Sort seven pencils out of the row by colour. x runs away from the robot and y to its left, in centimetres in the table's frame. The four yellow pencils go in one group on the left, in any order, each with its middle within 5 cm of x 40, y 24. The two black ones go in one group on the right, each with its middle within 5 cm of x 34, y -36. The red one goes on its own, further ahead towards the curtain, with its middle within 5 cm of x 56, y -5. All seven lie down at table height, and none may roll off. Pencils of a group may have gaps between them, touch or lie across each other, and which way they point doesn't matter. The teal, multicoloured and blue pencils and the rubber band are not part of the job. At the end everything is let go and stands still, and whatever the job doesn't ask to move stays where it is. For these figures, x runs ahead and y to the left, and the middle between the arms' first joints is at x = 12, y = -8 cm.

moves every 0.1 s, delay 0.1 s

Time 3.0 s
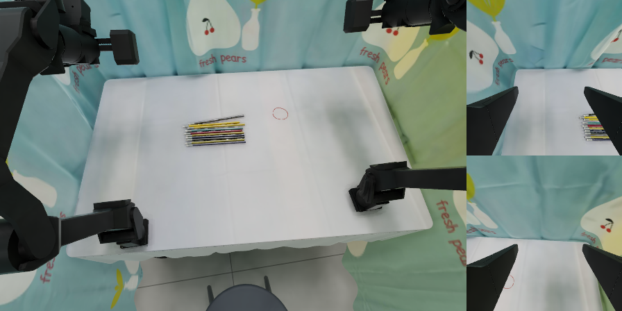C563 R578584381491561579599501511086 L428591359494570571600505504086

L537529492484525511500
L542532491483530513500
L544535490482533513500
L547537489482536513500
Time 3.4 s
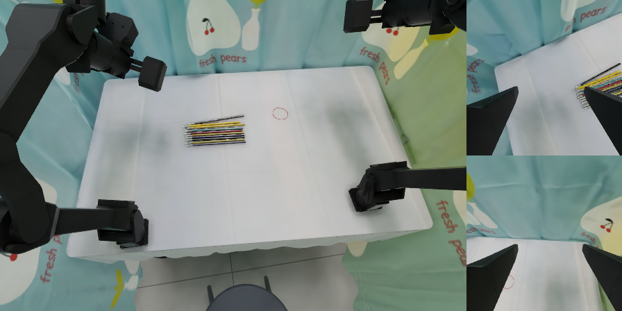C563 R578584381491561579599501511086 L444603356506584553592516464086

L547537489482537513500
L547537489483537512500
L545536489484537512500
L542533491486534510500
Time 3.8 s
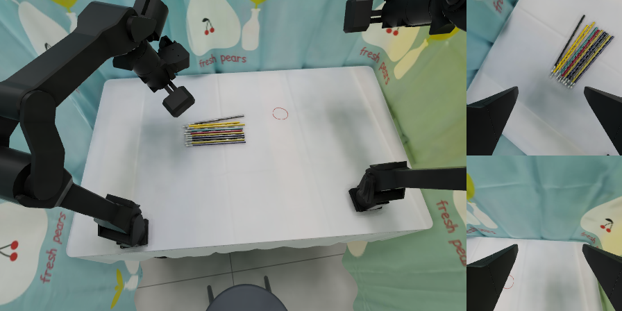C563 R578584381491561579599501511086 L462618351511596525558515420086

L540531491487532509500
L533526493489527508500
L528522493490524506500
L519515496493517504500
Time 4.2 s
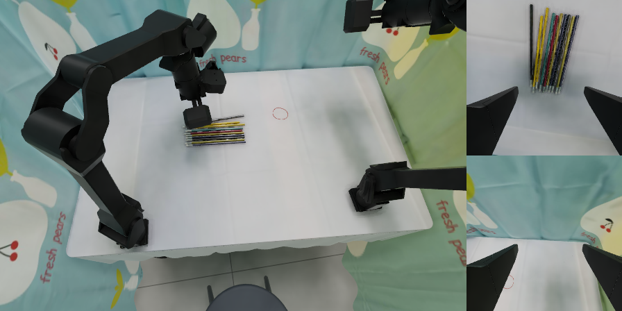C563 R578584381491561579599501511086 L477630347505600504519503402086

L513510497496511503500
L506504499498504501500
L502501500
hold
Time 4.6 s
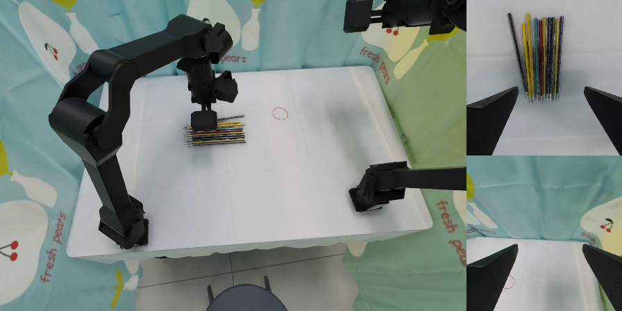C563 R578584381491561579599501511086 L481633346502600497506497400086

hold
hold
hold
L497503502500501500460
L492507504500500501460
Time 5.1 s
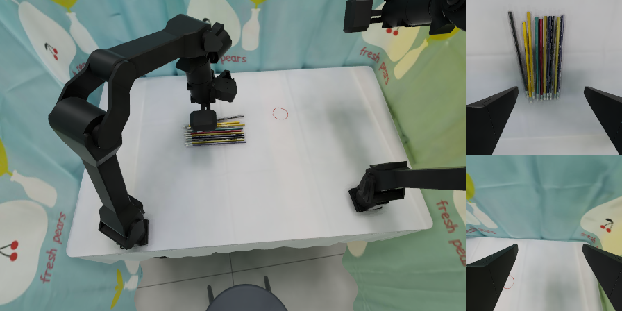C563 R578584381491561579599501511086 L481634346502600497506497400079

L485514508500499501460
L479520511500499502460
L474525513500500502471
L473525515500500502483
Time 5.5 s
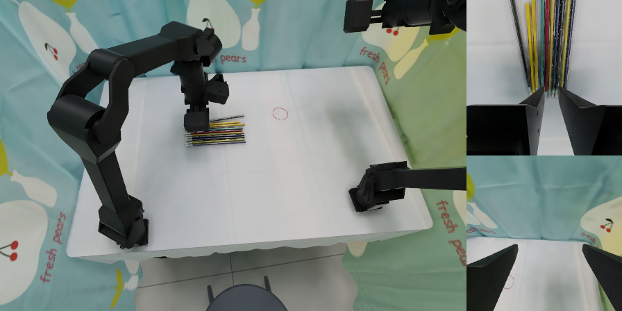C563 R578584381491561579599501511086 L475640349501600497507497400008

L473524514
L476522513500499502500
L482517509
L487512507
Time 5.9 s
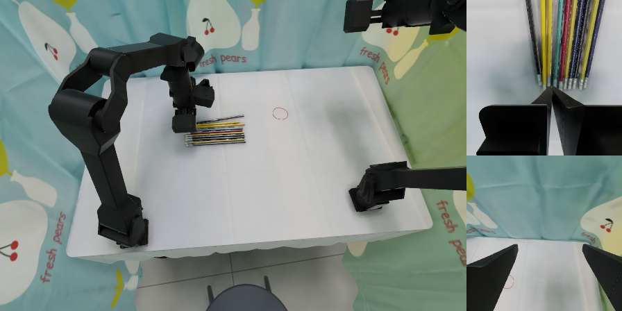C563 R578584381491561579599501511086 L464649354499600496507496400000

L494505503
L499502501
hold
hold
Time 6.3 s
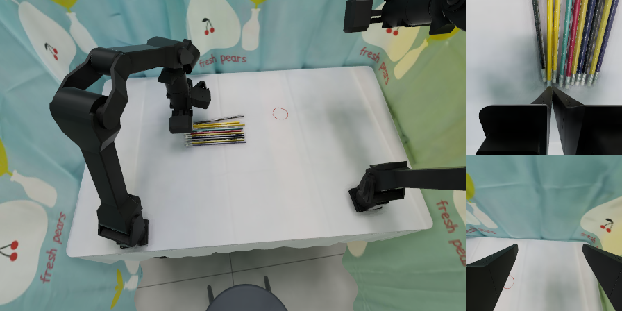C563 R578584381491561579599501511086 L462651355498600496507496400000

hold
L502502501
L504506501
L507509502
L508512502
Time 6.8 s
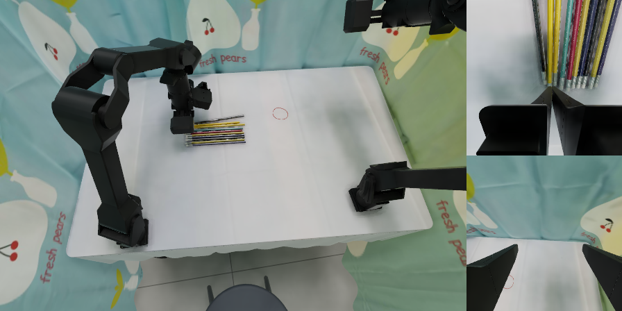C563 R578584381491561579599501511086 L463652355498600496507497400000

L506510501
L503508500
L498504499
L495501499
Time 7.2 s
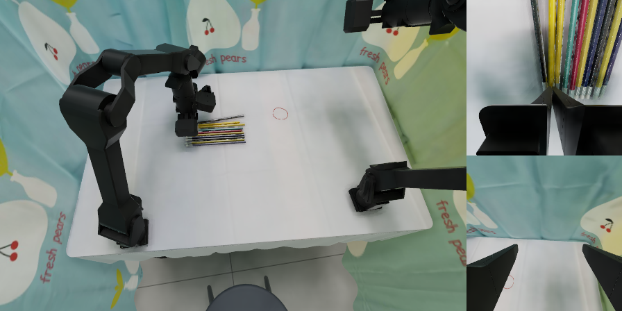C563 R578584381491561579599501511086 L465656355498600497507497400000

L493501498
L492502498
L491502499
L491502499
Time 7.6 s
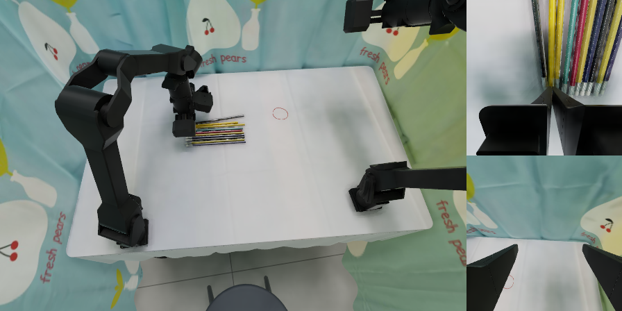C563 R578584381491561579599501511086 L463656355499600497507497400000

L493499499
L497497498
L504496498
L509495500
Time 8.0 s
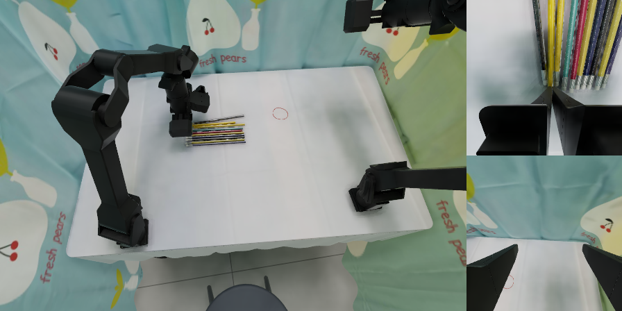C563 R578584381491561579599501511086 L461655355499600496507496400000

L515496499
L519499498
L517502499
L513505498
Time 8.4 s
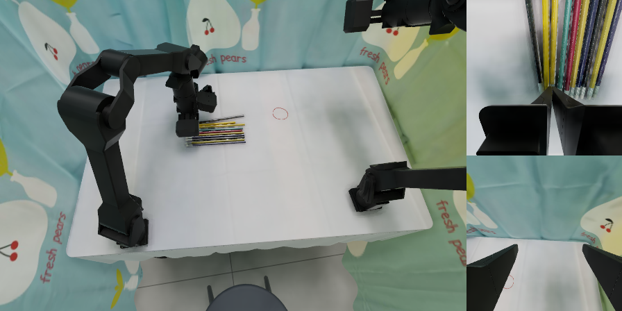C563 R578584381491561579599501511086 L467654354498600496507496400000

L506505499
L502504499
L497502499
L493502498
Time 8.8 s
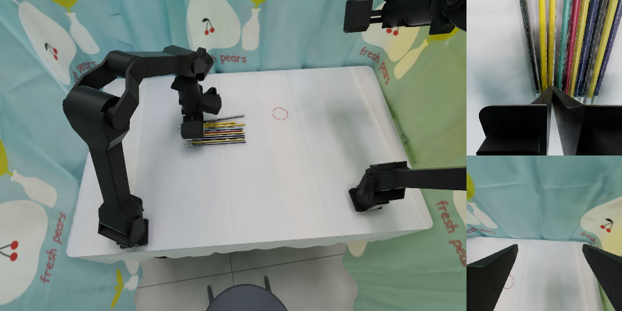C563 R578584381491561579599501511086 L469656354498600497507497400000

L491501498
L490502498
L491502498
L491502498
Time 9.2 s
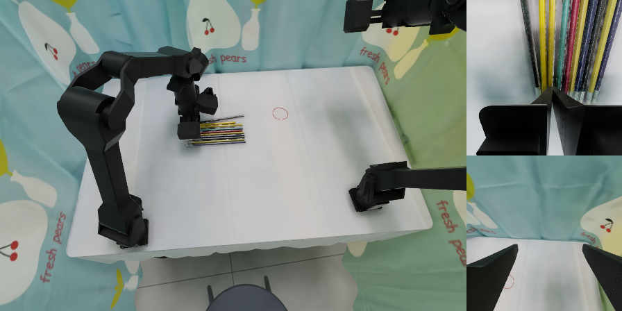C563 R578584381491561579599501511086 L467656353499600497507497400000

L490502497
L490501498
L490501498
L491502498
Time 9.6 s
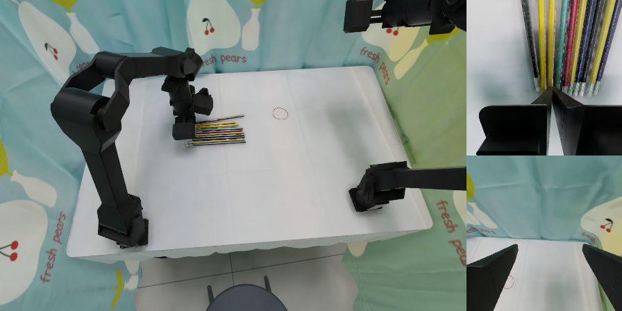C563 R578584381491561579599501511086 L463656353499600497507497400000

L494499498
L498498498
L496497501
L493496504
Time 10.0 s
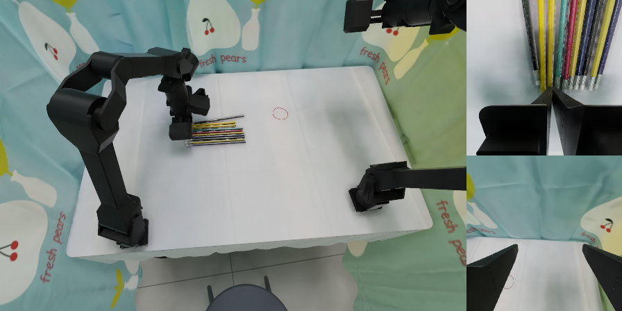C563 R578584381491561579599501511086 L461655352499600497507497400000

L491497505500501500525
L492499505500501501525
L496500503500500500520
hold
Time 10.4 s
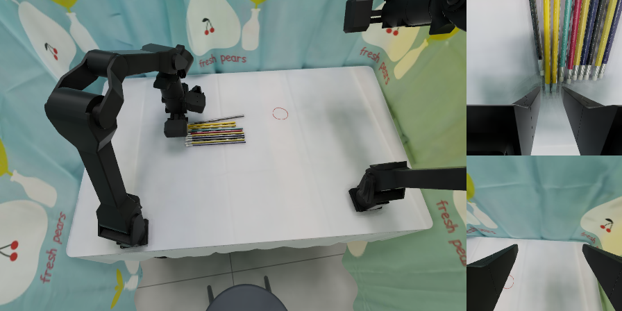C563 R578584381491561579599501511086 L458654354499600496506496400026

hold
hold
L498503499
L497505500
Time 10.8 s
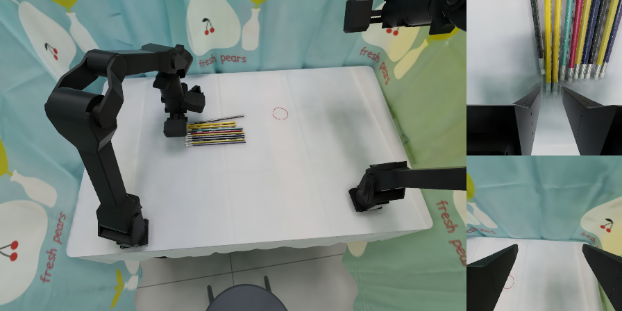C563 R578584381491561579599501511086 L458655354499600496507496400026

L498507500
L500506500
L500504500500500501495
L500502500500500500495
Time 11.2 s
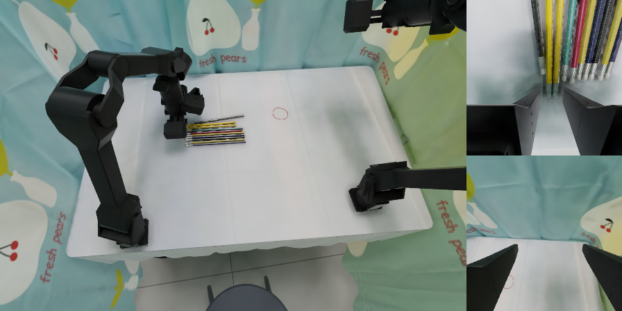C563 R578584381491561579599501511086 L457657354499600496507496400023

L500500500500500500495
L500500500500500500495
L500500500500500500495
L500500500500500500495
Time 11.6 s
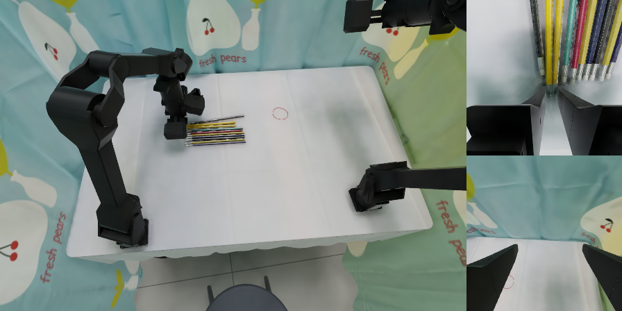C563 R578584381491561579599501511086 L457657354498600496507496400013

L500500500500500500495
L500500500500500500495
L500500501501500500495
L500500500500500500495
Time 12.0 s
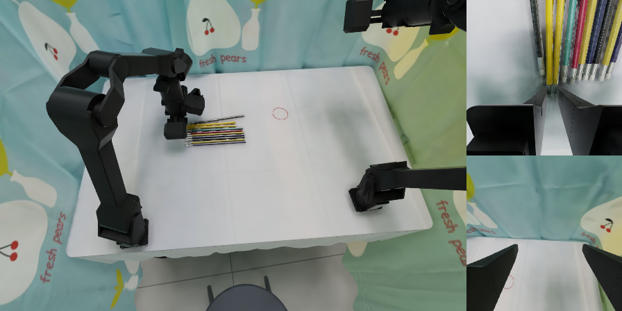C563 R578584381491561579599501511086 L457657354498600496507496400010

L501500500500500500495
L500500500500500500495
L499500500500500500495
L500497500500500500508
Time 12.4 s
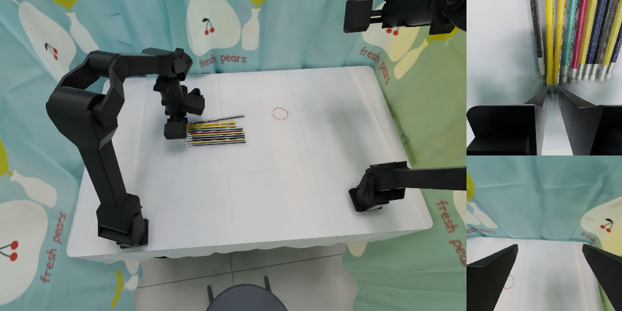C563 R578584381491561579599501511086 L457657354498600496507497400010

L500492500
L500487500
L500483500
L500487501
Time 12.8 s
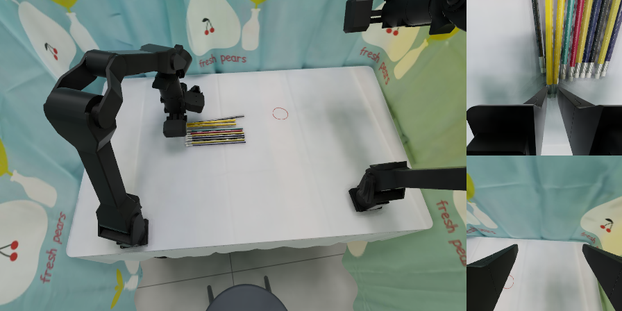C563 R578584381491561579599501511086 L457655354499600497507497400010

L500491501
L500496501
L500497501
hold
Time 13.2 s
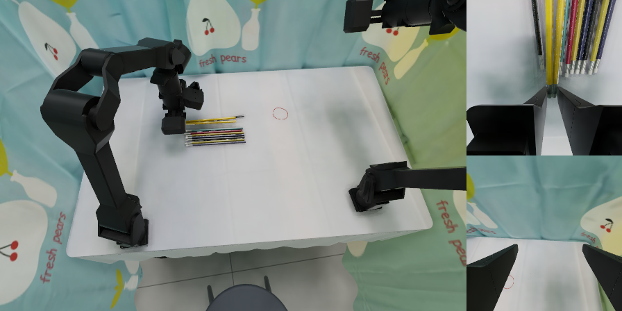C563 R578584381491561579599501511086 L457651354498600496507496400010

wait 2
R496502498499498499500 L494500499500500500490
R490506496497496498500 L488499497
R479512493494490496500 L475500493
R472517490492486494500 L465500490500499500491
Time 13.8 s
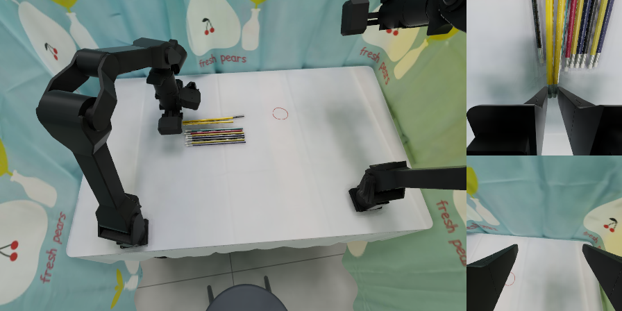C563 R576585380489563576599499515086 L454650353499600496507496400010

R463523486490482492500 L454501487
R455528483489478490500 L449501486500498500491
R448531480488474488500 L444500485
R444532479487471487500 L442500484500498500491
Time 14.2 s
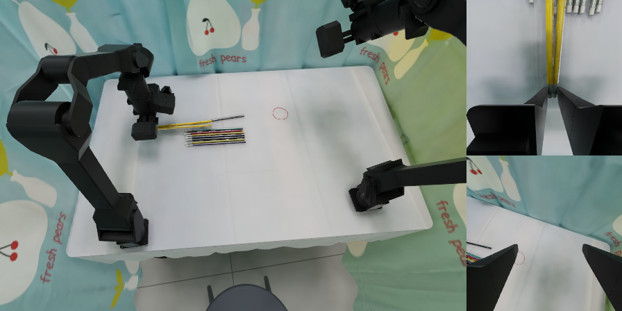C563 R560595374478575562591492542086 L436650348500600496510496401010

R442535478487470486500 L444501484
R440536476487469485500 L446502485500498500491
R439536476488469485500 L453505487
R439536476489469485500 L458509489500499500491
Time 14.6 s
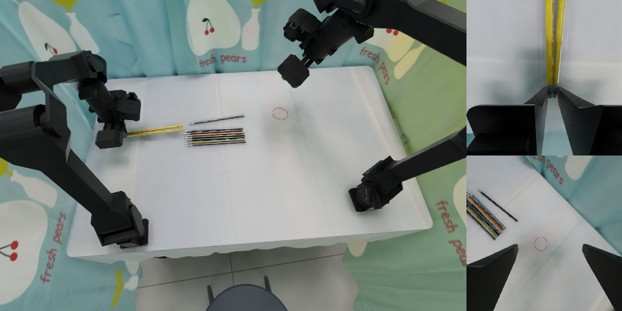C563 R536609366473590535563488577086 L414651343501600496512496401010

R441535477490470485500 L471512492
R444534478491472485500 L481514494
R449531480492475487500 L492511497
R453528483492478488500 L497508499
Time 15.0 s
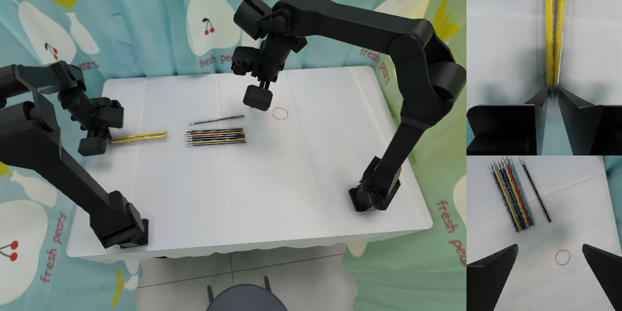C563 R513623357483598512525492597086 L403655340501600496513496401010

R461523485493482490500 L500504500
R467521486495485491500
R477514491497490494500
R485509495498493496500
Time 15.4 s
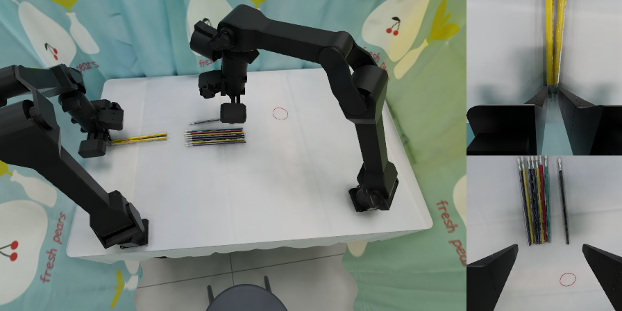C563 R497632351494600500500500600086 L403656340501600496513496401010

R494504498499497498500
R498501499
hold
hold
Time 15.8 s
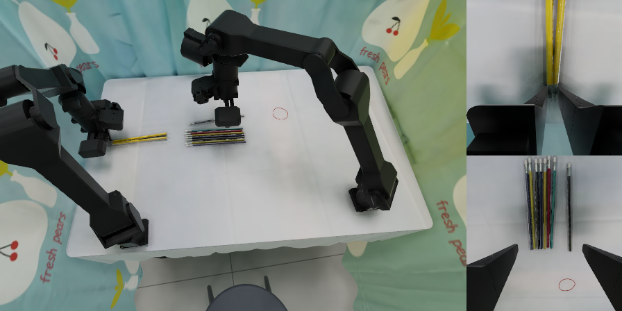C563 R494634350497600498495502600086 L403657340501600496513496401010

hold
R503506504500499499460 L500500500500499500516
R506510509500498499460 L500500500500499500516
R511520517500497498460 L500500500500499500514
R514527522500495498472
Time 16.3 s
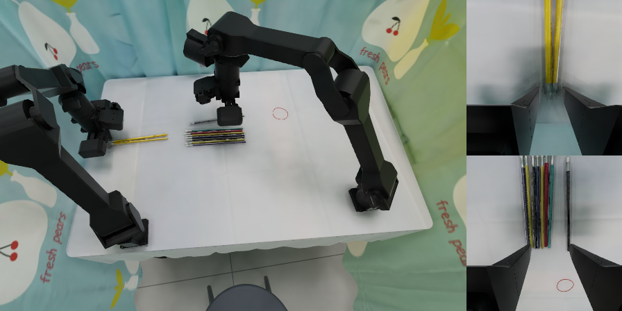C563 R496637353498600498494502600040 L403657340501600496513496401026

R516530524500495497493 L500496499
R516529525500495498500 L500491500
R512523519500496498500 L500485500
R509517514500497499500 L500482501
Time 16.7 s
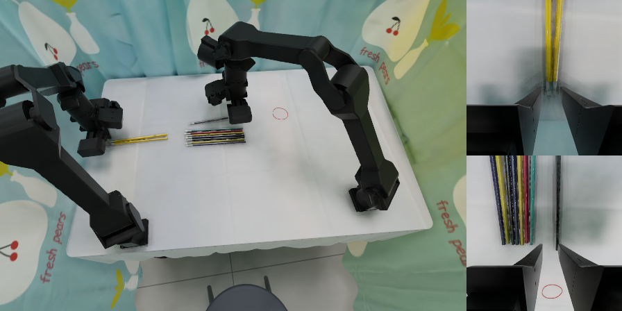C563 R503648362501600498488502599020 L403654340501600496513496401023

R503508506 L500487501
R502503502 L500493501
L500497500
L500498501
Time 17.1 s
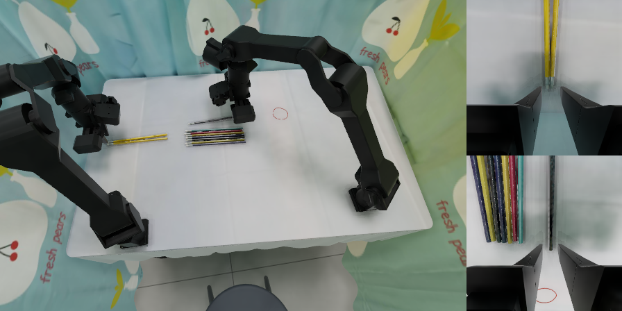C563 R504651365502600498486502599020 L403651340501600496513496401023

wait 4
R500503500
R500506501500499499500
R500511501
R500515501500498500500
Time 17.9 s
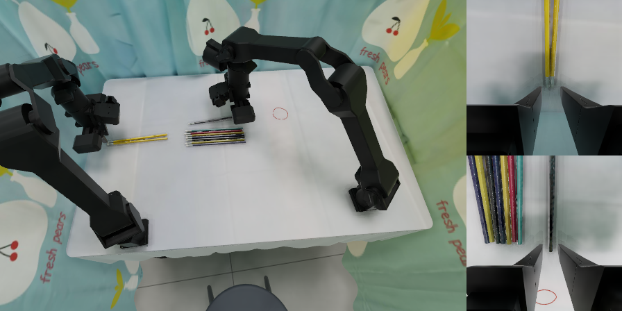C563 R504653365502600498485503599020 L403650340501600496513496401023

R500513501
R499509500
R500504500500500500495
R500502500500500500495
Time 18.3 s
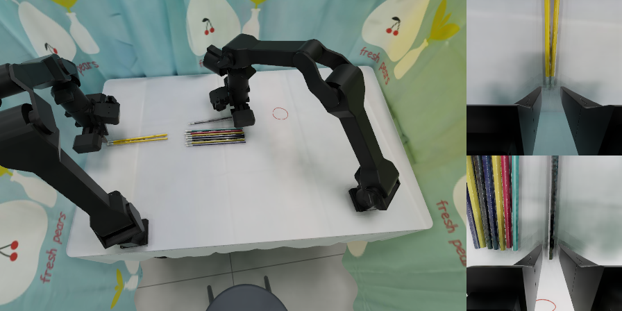C563 R504657365502600498484503599020 L403650340501600496513496401023

R500501500500500500495
R500500500500500500495
R500500500500500500495
R500500500500500500495
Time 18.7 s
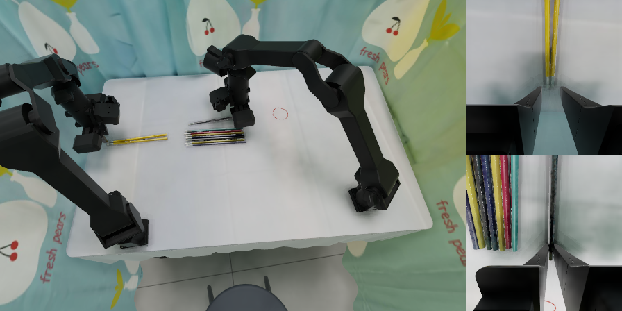C563 R504657365502600498484503599006 L403650340501600496513496401023

R500500500500500500495
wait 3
R500496499500500500508
R500492500
R499487500
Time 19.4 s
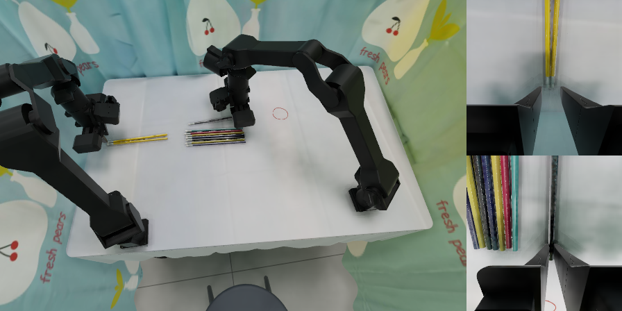C563 R504657365502600498484503599005 L403650340501600496513496401023

R499484500
R500487501
R500491501
R500496500
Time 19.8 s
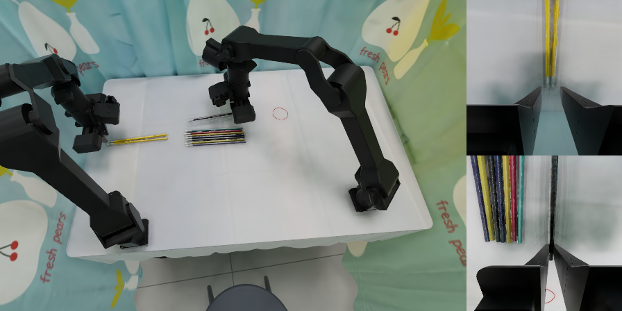C563 R504652365502600497484503599005 L403650340501600496513496401023

hold
hold
hold
R506500499500500500490 L507500500500501500476
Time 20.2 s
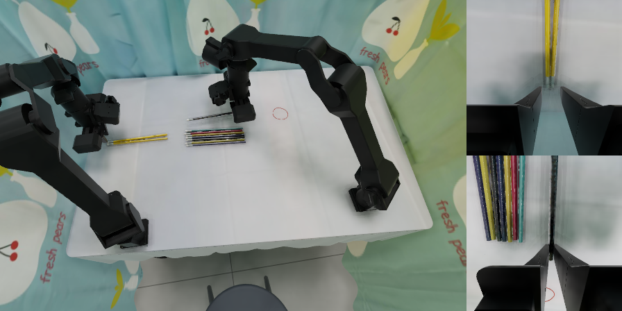C563 R504651365502600497484503599005 L403650340501600496513496401023

R512499498 L514500500500501500476
R526500495 L529501500500501500490
R537501493 L540501500500501500500
R549501490 L552500501500502500500
